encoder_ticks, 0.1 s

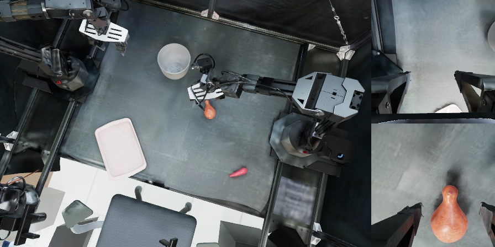R joints -7 13 18 0 58 55, 51 -91 50, -1 1 -100, 47 -88 -1, 52. L joints 29 -27 37 -1 78 -64, 95 281 167, 1 -4 -100, 2 -100 4, 66. Camera -234 -83 960, 18 5 -98, 28 -96 0
1966,2197,2248,2043,2707,2676,52,2382,1739,2467,2042,2930,1322,66

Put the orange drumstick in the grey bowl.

1969,2234,2288,2037,2639,2672,39,2382,1739,2467,2042,2930,1322,66
